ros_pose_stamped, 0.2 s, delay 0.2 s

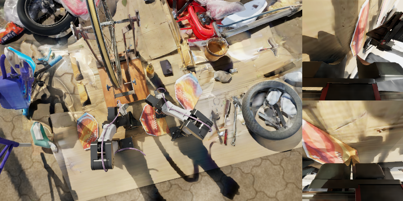R 122 -90 16, -1 -1 -100, -9 -100 1, 0. L 106 68 26, 1 -81 -59, 3 -59 81, 33. Camera 18 7 1258, 18 -5 -98, -22 -97 0
right_pose: {position: {x: 0.1222, y: -0.0901, z: 0.0157}, orientation: {x: 0.999, y: -0.047, z: -0.003, w: 0.007}}
right_gripper: {position: 0.0000}
left_pose: {position: {x: 0.1060, y: 0.0679, z: 0.0263}, orientation: {x: 0.892, y: 0.016, z: -0.001, w: 0.451}}
left_gripper: {position: 0.0331}

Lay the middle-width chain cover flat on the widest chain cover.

right_gripper: {position: 0.0005}
left_pose: {position: {x: 0.1059, y: 0.0672, z: 0.0222}, orientation: {x: 0.890, y: 0.016, z: -0.002, w: 0.456}}
